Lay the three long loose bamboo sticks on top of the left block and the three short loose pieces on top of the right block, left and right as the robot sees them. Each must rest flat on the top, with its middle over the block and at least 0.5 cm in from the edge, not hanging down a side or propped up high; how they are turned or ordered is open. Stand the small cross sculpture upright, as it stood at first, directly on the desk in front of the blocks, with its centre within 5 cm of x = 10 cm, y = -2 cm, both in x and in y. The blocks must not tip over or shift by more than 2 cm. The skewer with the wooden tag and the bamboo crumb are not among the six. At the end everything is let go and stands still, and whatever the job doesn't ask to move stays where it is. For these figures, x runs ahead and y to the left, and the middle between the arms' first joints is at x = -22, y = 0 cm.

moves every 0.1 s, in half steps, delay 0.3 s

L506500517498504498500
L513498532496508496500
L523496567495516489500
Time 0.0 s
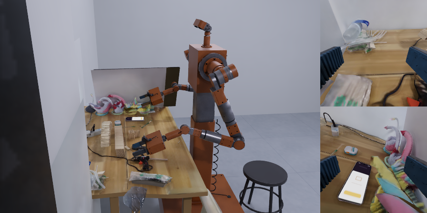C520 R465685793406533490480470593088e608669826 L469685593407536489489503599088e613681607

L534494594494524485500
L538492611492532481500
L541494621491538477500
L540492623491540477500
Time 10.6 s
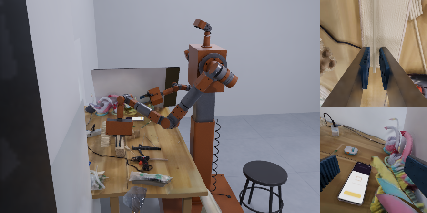C520 R465685793406533490480470593088e608669826 L440705645490599498598511517012e515654614

L509488507
L519476514
L550478542500498498509
L581488564500494498509
L600502580502490496500
L605512584503486494500
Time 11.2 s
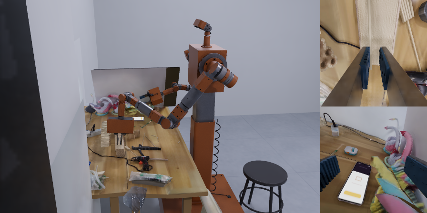C520 R465685793406533490480470593088e608669826 L444702647490599498598510517015e517655615

L605518584503484492500
L607520585503484492500
L605528582503486494500
L601536582505486494500
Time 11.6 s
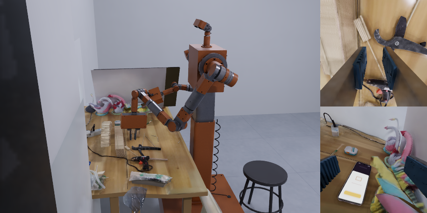C520 R465685793406533490480470593088e608669826 L464703663493600498596507526021e527664625

L581544564503486492500
L563550545503488492500
L535542526500494496500
L515534510
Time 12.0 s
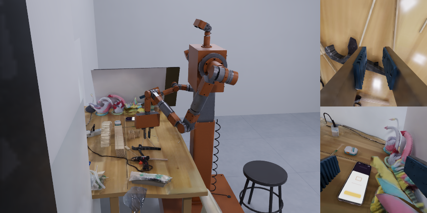C520 R465685793406533490480470593088e608669826 L487710681498600500592502539021e541671637

L504516502
L502504498
hold
hold
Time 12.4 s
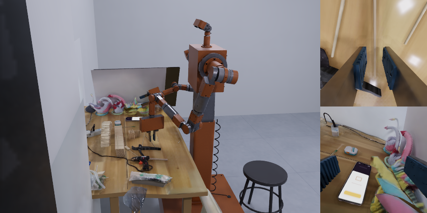C520 R465685793406533490480470593088e608669826 L491716685500600500591500541021e547673640

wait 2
L500510500
L498520500
L500520500500498500500
L500516500
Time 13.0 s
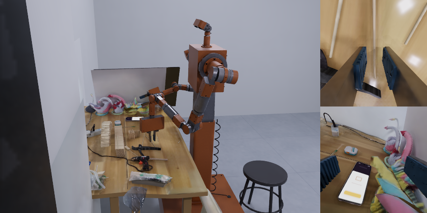C520 R465685793406533490480470593088e608669826 L491717685500600500591500541021e547673639

L500512500
L500510498
L500506498500500500484
L500502500500500500484
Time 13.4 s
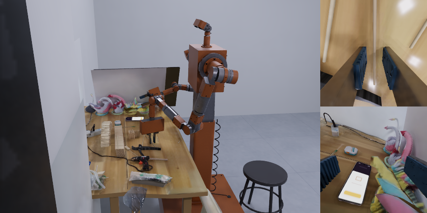C520 R465685793406533490480470593088e608669826 L491721685500600500591500542021e548674639

L500500500500500500493
hold
hold
hold
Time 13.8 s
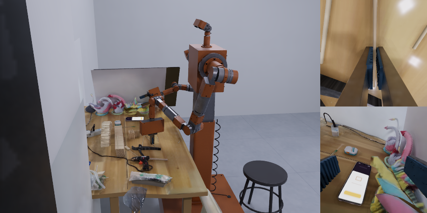C520 R465685793406533490480470593088e608669826 L491722685500600500591500542003e548674638

L500488500
L500478500
L500470502
L500466502
L498478502
L498494502
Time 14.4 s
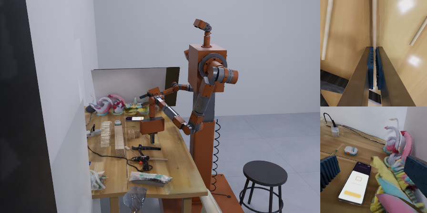C520 R465685793406533490480470593088e608669826 L492719684500600499591500542003e548674639

hold
hold
L496484496
L493470493
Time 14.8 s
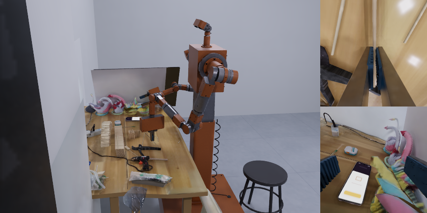C520 R465685793406533490480470593088e608669826 L491715684500600500591500542003e547673640

L461456475500506504500
L432448456499512506500
L408456441499514506500
L397466432497516506500
L392476425497514508500
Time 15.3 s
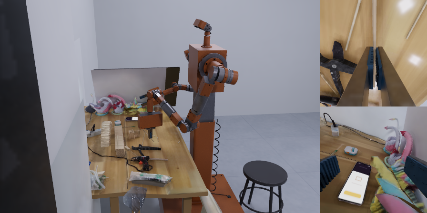C520 R465685793406533490480470593088e608669826 L486708681499600500592501539003e541670638

L391482427497514508500
L395488428497514508500
L399494430497514508500
L416504440498510504500
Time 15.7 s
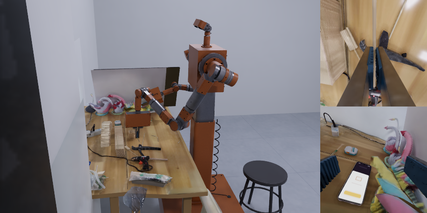C520 R465685793406533490480470593088e608669826 L465702667494600499596506528003e527663629

L433512452498506502500
L459518469
L481520486
L494512495
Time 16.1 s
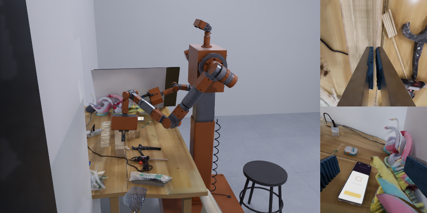C520 R465685793406533490480470593088e608669826 L444703653490599498598510518003e517655619

hold
hold
hold
L500500500500500500510
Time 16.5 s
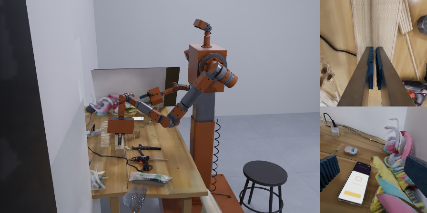C520 R465685793406533490480470593088e608669826 L442705651490599498598510518003e515654618

L500500500500500500510
hold
hold
hold
